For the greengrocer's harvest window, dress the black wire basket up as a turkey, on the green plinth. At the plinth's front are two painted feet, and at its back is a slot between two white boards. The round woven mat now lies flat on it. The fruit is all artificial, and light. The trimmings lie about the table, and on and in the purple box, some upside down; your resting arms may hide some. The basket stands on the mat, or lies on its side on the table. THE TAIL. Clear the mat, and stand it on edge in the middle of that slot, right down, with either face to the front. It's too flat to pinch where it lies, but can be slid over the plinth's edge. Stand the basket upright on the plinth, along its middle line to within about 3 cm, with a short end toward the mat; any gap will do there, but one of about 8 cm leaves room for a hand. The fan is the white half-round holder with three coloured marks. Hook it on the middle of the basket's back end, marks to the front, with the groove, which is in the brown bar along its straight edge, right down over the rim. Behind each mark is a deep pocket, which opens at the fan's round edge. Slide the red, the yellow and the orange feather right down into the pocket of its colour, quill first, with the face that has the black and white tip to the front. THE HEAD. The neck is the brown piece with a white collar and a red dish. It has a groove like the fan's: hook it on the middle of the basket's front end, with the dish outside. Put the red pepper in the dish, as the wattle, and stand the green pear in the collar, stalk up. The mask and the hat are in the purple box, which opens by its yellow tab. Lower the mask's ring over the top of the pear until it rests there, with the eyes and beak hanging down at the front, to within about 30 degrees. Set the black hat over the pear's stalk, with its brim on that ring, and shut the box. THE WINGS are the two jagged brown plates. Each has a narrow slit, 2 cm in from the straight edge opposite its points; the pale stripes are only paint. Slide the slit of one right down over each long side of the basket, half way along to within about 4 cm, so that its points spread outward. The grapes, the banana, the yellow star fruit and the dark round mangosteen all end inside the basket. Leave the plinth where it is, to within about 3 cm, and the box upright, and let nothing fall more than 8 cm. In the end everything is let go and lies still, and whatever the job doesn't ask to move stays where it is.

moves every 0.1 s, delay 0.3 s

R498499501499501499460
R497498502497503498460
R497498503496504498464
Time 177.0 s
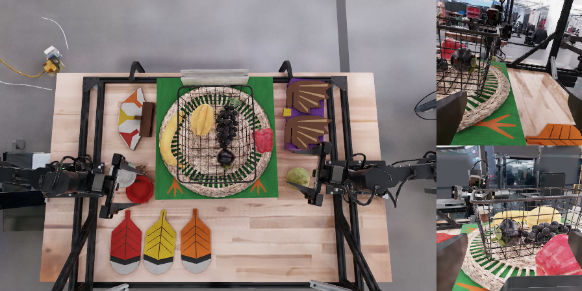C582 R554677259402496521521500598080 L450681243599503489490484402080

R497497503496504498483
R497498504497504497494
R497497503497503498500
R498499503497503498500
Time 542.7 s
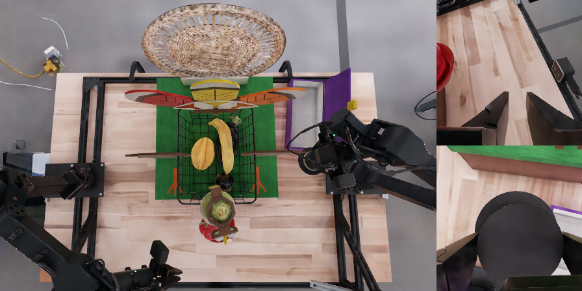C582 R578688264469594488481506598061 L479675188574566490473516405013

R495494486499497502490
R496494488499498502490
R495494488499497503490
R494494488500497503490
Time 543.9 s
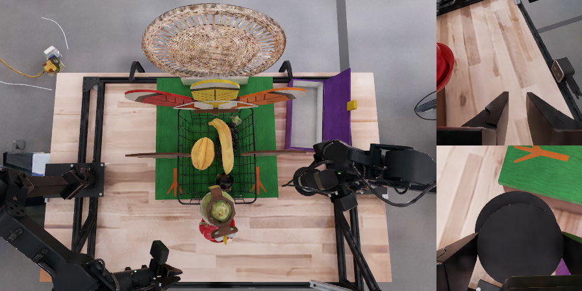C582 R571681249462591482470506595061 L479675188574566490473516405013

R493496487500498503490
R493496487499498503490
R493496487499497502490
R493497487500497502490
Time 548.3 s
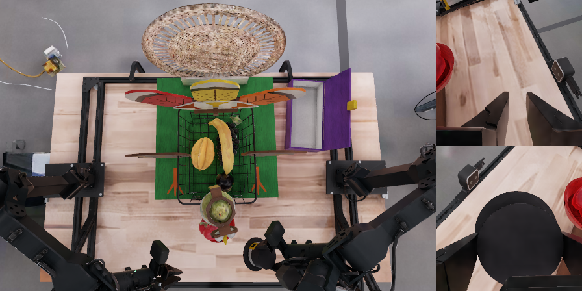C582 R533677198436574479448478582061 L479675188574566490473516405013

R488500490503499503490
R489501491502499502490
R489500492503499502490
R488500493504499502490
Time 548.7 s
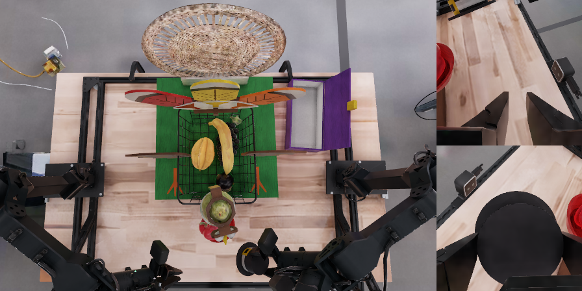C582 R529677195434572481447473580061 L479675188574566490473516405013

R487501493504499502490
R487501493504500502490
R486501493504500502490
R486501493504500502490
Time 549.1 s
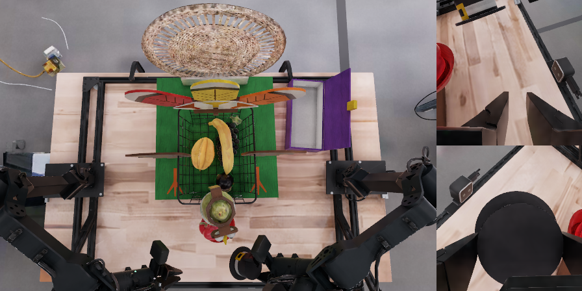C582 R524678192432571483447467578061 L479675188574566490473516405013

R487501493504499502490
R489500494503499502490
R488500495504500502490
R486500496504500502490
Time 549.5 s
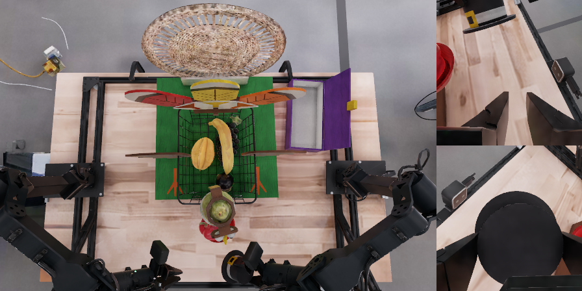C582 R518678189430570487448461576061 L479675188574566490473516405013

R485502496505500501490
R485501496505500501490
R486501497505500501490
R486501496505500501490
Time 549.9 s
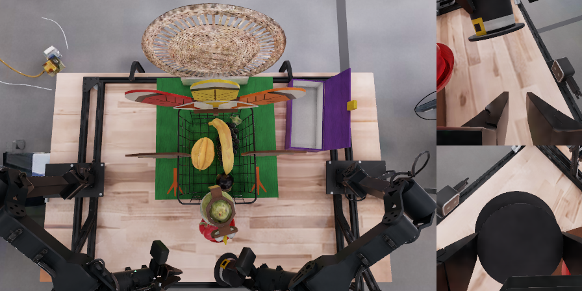C582 R513679187428569490448457574061 L479675188574566490473516405013

R485501497505500501490
R488501497504500501490
R488501499505500501490
R486500499505500501490
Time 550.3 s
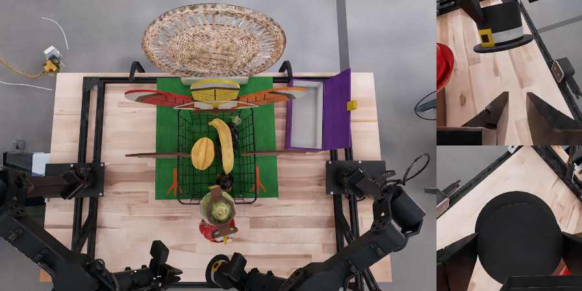C582 R507679185427568495449450570061 L479675188574566490473516405013

R485500500505500501490
R486501500505500501490
R488501499505500500490
R489499499504501500490
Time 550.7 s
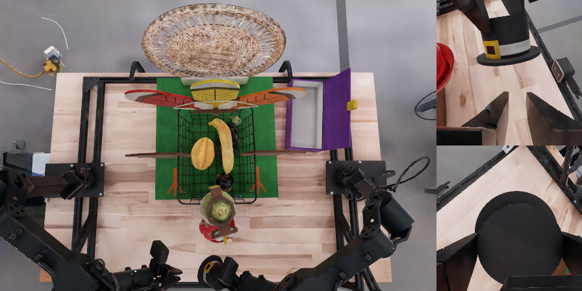C582 R501680185426568500449445566061 L479675188574566490473516405013

R490500500504501500490
R491500500503500501490
R492500499503500501490
R494500500
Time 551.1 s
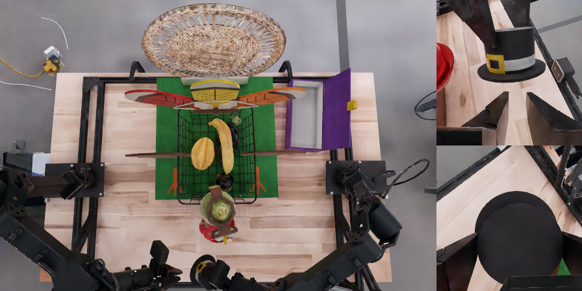C582 R497680185426568504450442564061 L479675188574566490473516405013

R494500500502500500490
R494500501
R494500501502500500490
R495500501
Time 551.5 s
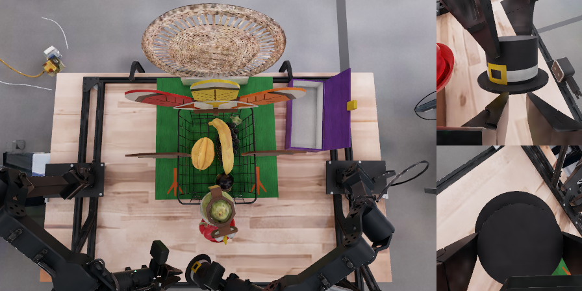C582 R494681185426567507450439561061 L479675188574566490473516405013

R495500500502500500490
R495500500502500500490
R495499501502500500490
R496499501502500500490
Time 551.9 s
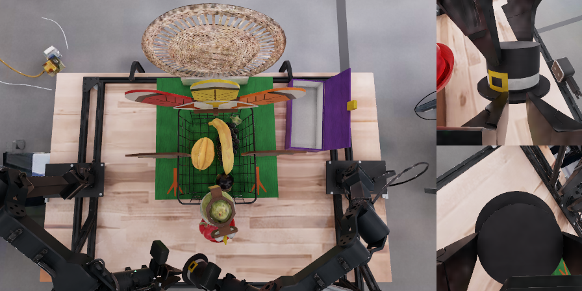C582 R492681185426567508450437560061 L479675188574566490473516405013

R496500501
R495500501502500500490
R495501500
R495500500502500500490
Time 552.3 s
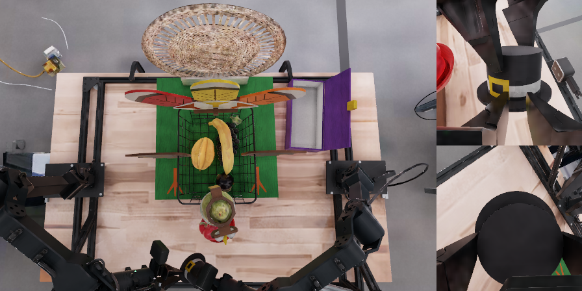C582 R490681186426566510450436558061 L479675188574566490473516405013

R495501501502501500490
R497500501
hold
hold
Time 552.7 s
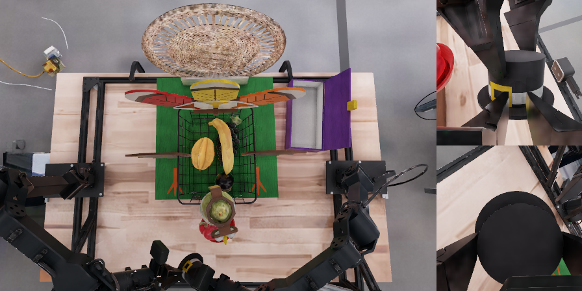C582 R488681186426566512450434556061 L479675188574566490473516405013

hold
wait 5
L502502500499500500540
L505502500499501500540
L506505500499501501540
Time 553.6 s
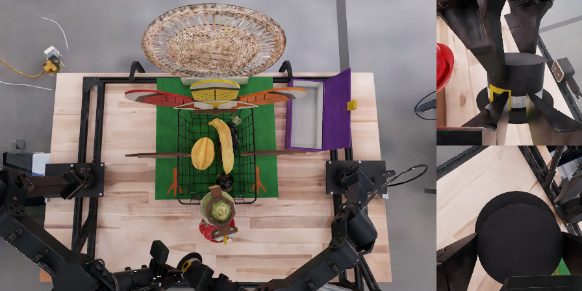C582 R488681186426566513451434556061 L479675188574566490473516405013

L506504500499501501536
L507506499499500501524
L508506499499500501511
L510508498
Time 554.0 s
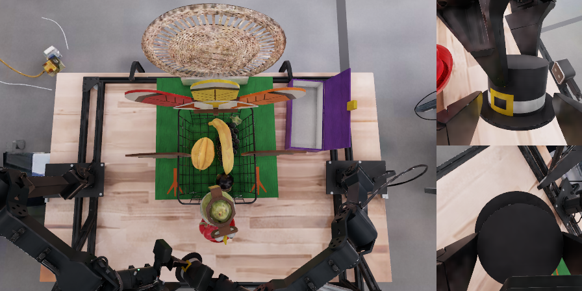C582 R488681186426566513451434556061 L480676188574566489472515405062

L511509498
L510507498
L508506499
L506506499
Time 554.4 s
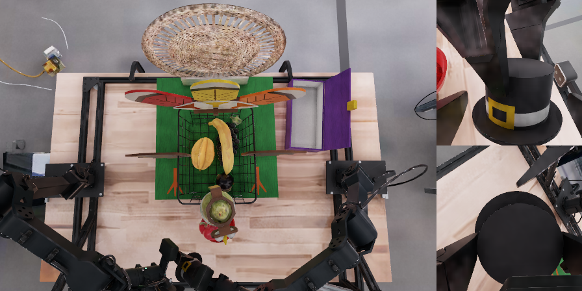C582 R488681186426566513451434556061 L484679187573567488472513405079

L505504498
L504504498500501500500
L503504498
L504504499
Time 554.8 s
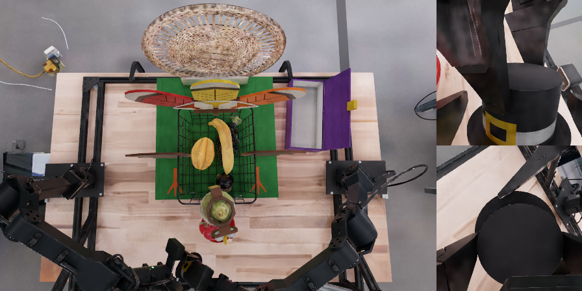C582 R488681186426566513451434556061 L487682187573567488472513405079

L504504499
L503503499
L502503500
hold
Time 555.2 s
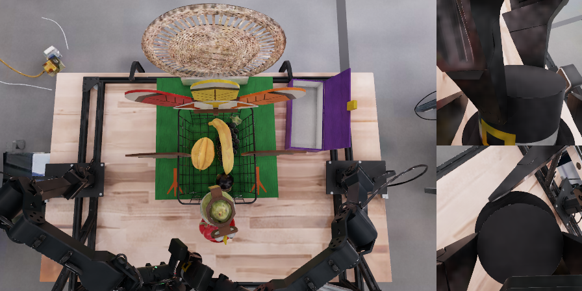C582 R488681186426566513451434556061 L488683187573567487471513405079

hold
hold
hold
hold
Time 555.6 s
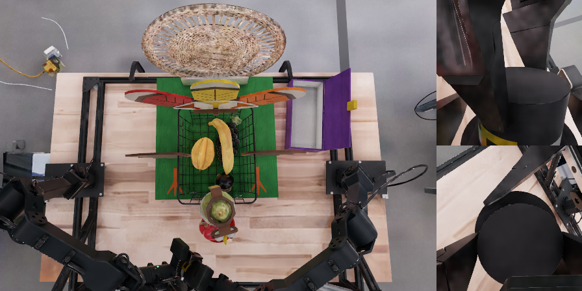C582 R488681186426566513451434556061 L489683187573567487471513405079

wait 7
L499500499500500500460
L500500499500500500460
L500500500499500500460
L500500500500500500460
L500500500500500500460
L500499500500500500460
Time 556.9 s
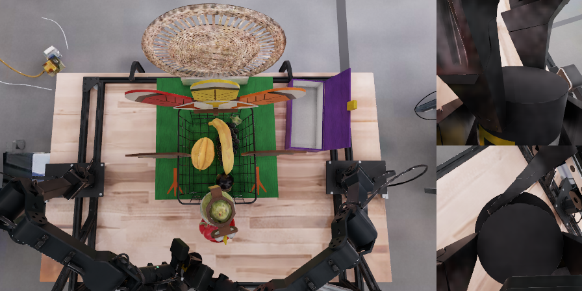C582 R488681186426566513451434556061 L489684186573567487471513405061

hold
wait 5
R500500499500499500518
R500501500500500500518
R500501500501500500516
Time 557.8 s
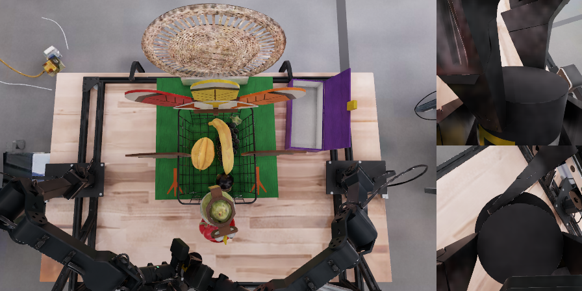C582 R488681186426566513451434556061 L489684186573567487471513405061

hold
hold
hold
hold
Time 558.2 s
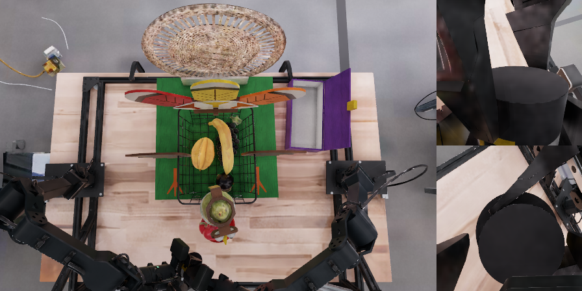C582 R488681186426566513451434556078 L489684186573567487471513405061

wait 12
R510491498
R530476495
R536471494
R521483497
R505496501
hold
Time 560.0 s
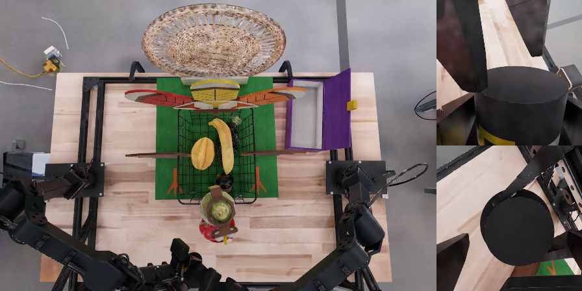C582 R497673184425566512450433556078 L489684186573567487471513405061

hold
hold
hold
hold
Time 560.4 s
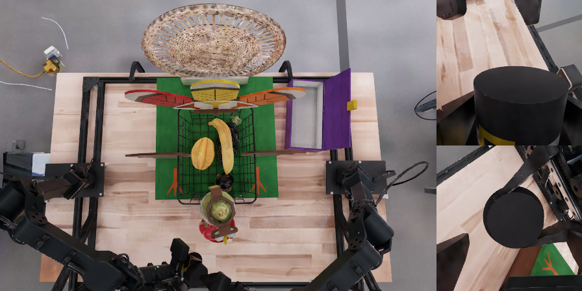C582 R498672184426566513451433556078 L489684186573567487471513405061

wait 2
R498488510497501500500
R496456537490503501500
R500419571484505504500
R514395594480506508500
R533394597481506511500
R544413580485504511500
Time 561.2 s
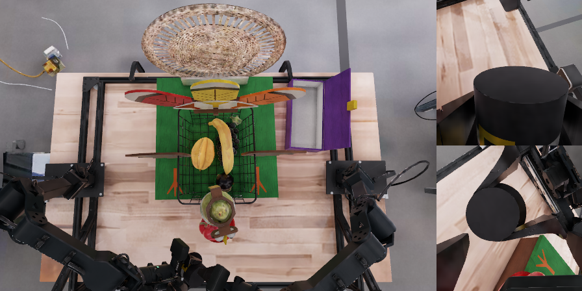C582 R496657198425566508454440566078 L489684186573567487471513405061

R536444548491502508500
R516478519496501503500
R504496503
hold
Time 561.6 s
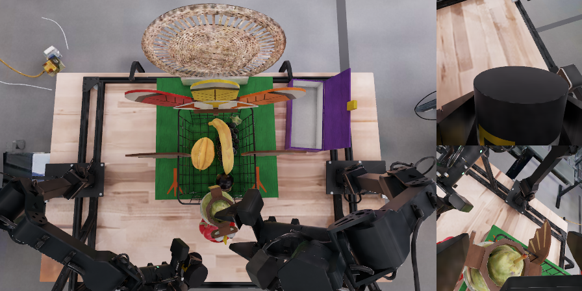C582 R509621230417556500467451581078 L489684186573567487471513405061

hold
hold
hold
R501501504
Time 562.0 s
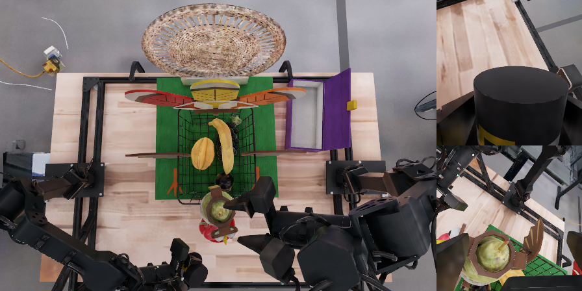C582 R509620231417556500467451581078 L489684186573567487471513405061

R504503514502500498500
R507508529504501496500
R513512541505501494500
R520517550505502493500
R527521554504502491500
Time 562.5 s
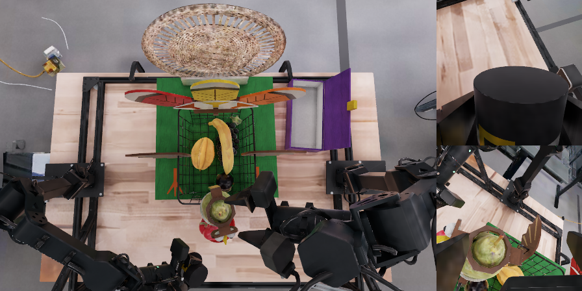C582 R511622236419558502466450580078 L489684186573567487471513405061

R535523556504501491500
R542526554503501490500
R548527550501502491500
R552529543500502492500
